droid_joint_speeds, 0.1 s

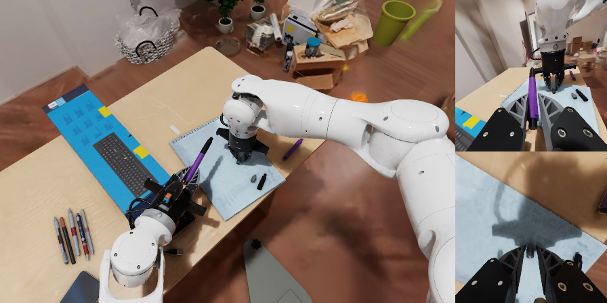R joints -30 -41 14 -70 164 3 -74, 464 -300 20, 1 0 -100, -91 -42 -1, 21. L joints 75 -81 -55 -89 0 14 -31, 467 -147 131, 47 -84 -27, -88 -43 -18, 14. Camera 155 2 763, 40 -34 -85, -64 -77 0

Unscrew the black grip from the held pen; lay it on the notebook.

[0.06, 0.05, 0.02, -0.10, 0.02, -0.03, -0.11, 0.66, 0.00, 0.00, 0.00, 0.00, 0.00, 0.00, 0.00, 1.00]
